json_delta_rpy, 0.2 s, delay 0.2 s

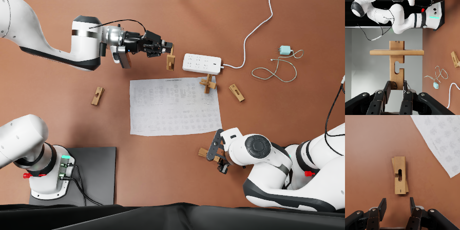R 1 -191 78, 6 9 -99, 90 -43 2, 48. L 377 28 314, -17 -99 0, -1 0 -100, 27. Camera -165 29 1102, 33 -1 -94, -1 -100 1

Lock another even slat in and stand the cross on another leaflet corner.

{"right": {"position": {"x": 0.3, "y": -0.1, "z": -5.0}, "rotation": {"roll": 0.3, "pitch": -0.2, "yaw": -0.2}}, "left": {"grip": 0.00}}
